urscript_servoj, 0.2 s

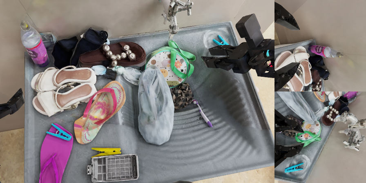R joints 92 -95 -78 -110 -75 28 11, 495 -328 107, 55 39 -74, 58 -82 1, 37. L joints -2 10 18 -136 -29 72 -61, 481 336 135, 79 -21 -57, -26 -97 -1, 103. Camera 155 -17 769, 36 -6 -93, -18 -98 0
servoj([1.6037, -1.6550, -1.3598, -1.9261, -1.3023, 0.4850, 0.1833]) # right
rq_move(164) # right
servoj([-0.0416, 0.1761, 0.3080, -2.3733, -0.5136, 1.2550, -1.0574]) # left
rq_move(0) # left

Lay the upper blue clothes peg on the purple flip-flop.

servoj([1.6212, -1.6788, -1.3463, -1.7994, -1.2664, 0.4359, 0.2720]) # right
rq_move(162) # right
